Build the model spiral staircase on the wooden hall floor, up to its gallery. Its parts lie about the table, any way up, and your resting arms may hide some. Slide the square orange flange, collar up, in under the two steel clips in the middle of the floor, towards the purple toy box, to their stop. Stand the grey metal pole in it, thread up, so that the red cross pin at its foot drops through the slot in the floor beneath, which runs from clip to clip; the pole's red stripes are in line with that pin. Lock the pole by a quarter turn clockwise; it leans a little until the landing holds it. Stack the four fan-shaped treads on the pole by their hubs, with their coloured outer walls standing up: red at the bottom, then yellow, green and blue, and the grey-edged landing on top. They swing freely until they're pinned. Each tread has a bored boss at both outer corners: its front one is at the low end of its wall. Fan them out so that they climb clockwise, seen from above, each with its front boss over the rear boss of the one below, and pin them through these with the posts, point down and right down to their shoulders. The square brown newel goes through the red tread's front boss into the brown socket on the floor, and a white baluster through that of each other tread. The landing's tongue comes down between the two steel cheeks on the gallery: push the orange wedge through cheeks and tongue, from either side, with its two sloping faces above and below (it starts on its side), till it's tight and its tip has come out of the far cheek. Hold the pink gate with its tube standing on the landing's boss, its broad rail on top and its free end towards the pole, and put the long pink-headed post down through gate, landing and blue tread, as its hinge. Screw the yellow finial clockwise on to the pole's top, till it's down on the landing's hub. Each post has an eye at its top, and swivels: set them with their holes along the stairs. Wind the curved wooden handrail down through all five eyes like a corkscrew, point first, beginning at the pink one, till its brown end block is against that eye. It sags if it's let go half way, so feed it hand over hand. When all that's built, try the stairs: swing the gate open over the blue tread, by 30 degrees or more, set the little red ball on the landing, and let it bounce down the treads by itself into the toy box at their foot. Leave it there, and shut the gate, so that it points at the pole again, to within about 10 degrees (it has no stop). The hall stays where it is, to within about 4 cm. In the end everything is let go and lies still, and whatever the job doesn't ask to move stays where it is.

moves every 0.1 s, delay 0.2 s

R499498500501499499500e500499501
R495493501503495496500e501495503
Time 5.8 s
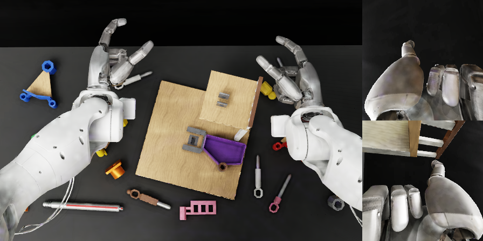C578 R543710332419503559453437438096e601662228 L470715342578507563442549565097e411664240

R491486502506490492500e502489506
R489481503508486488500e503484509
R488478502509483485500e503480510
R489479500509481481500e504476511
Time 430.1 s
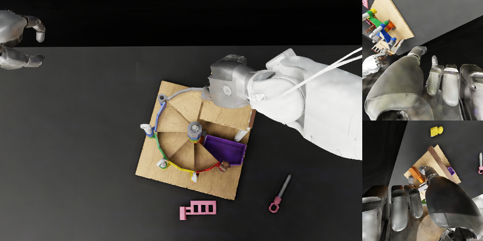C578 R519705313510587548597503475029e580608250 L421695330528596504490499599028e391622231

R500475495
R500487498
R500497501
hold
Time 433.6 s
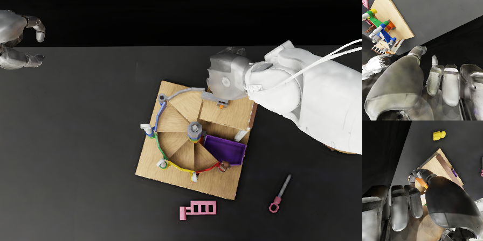C578 R521709319513586549596501473000e579615252 L421695330528596504490499599028e391622231

R499500496
R499500497
R499500497
R499500497
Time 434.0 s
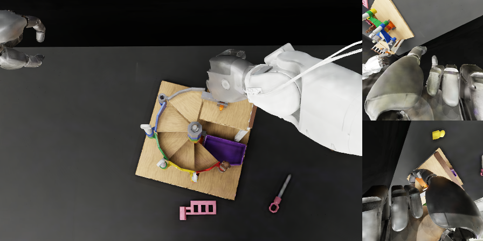C578 R520709318513586549596501473000e578613252 L421695330528596504490499599028e391622231

R500500496
R499501496
R500500500
R500500500
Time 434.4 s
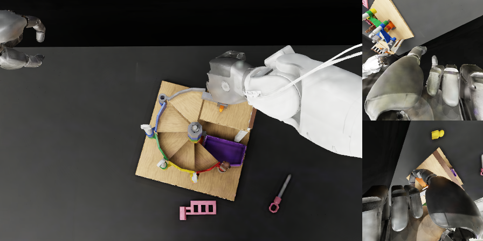C578 R520709317513586549596501473000e578612252 L421695330528596504490499599028e391622231

hold
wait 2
R500498501
R501496504
R501489504
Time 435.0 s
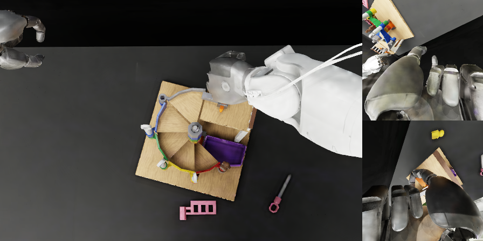C578 R520709317513586549596501473000e578612252 L421695330528596504490499599028e391622231

R501483504
R501484503
R501487502
R501493501
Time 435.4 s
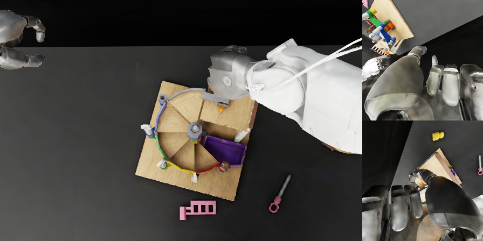C578 R520704318513586549596501473000e579610251 L421695330528596504490499599028e391622231

R500498501
hold
hold
R500492500
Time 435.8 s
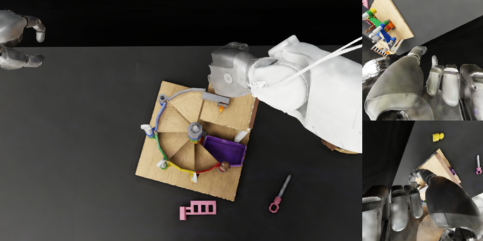C578 R520702318513586549596501473000e580608250 L421695330528596504490499599028e391622231

R500484500
R501479501
R501478501
R500487501
R500497501
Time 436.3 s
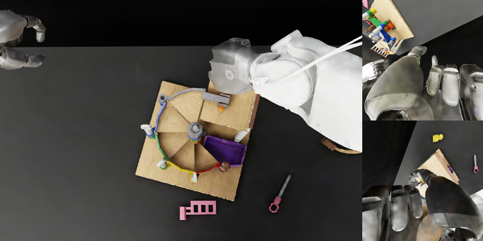C578 R520694318513587549596501473000e580605249 L421695330528596504490499599028e391622231

hold
hold
R501500499500502502500e502500499
R502501497498506507500e506500497
R504501496495512513500e512502496
